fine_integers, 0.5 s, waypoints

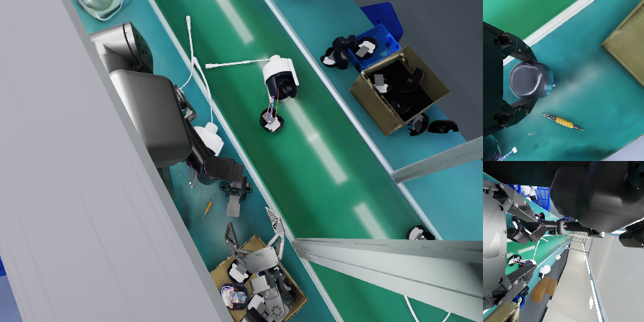R 210 -160 433, -6 99 -12, 97 9 23, 103. L 208 -41 9, -1 -2 -100, -94 35 0, 87. Camera 183 -213 1206, 6 23 -97, 97 -26 0
21037,-16008,43305,-11156,-15034,-12675,10300,20785,-4083,878,17866,-25645,145,8674

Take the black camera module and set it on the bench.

21035,-16007,43307,-11150,-15023,-12683,10222,21113,-4236,936,17857,-25721,211,4580
